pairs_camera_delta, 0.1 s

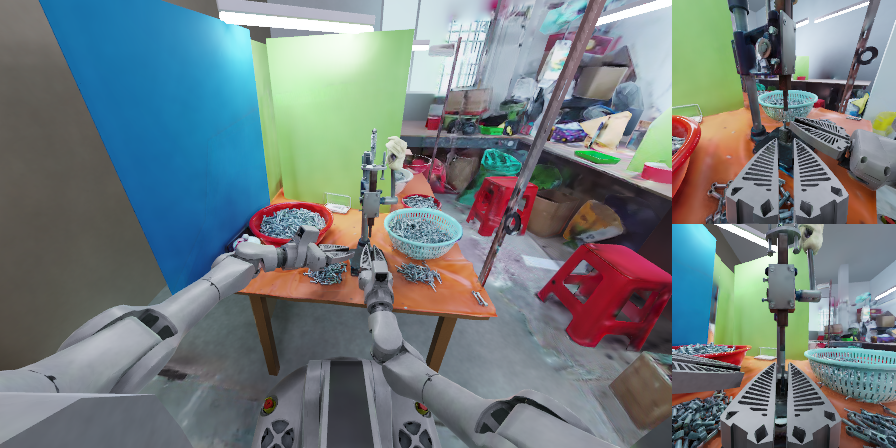R 120 88 857, 0 -59 81, 100 0 -1, 18. L 41 97 846, 81 1 58, 52 42 -74, 25. Base. Camera 594, 0 -87 -50

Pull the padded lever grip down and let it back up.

R: position x=+1 y=+2 z=-4 grip=+1 | L: position x=+0 y=+0 z=+0 grip=+1 | base forward=+0 left=+0 turn_left=+0.0
